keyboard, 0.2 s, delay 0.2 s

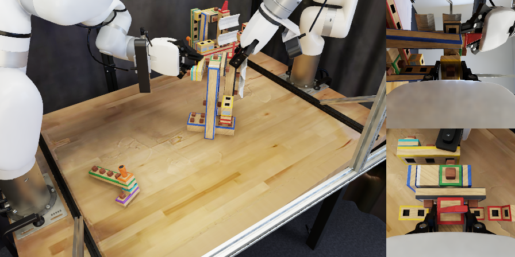R 127 444 854, -50 86 7, 16 1 99, 31. L 18 463 867, 91 0 -41, 0 -100 0, 31. Camera 700, 0 64 77, 100 0 0

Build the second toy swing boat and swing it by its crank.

R> x31 L> d3 r2 w1 e1 x31
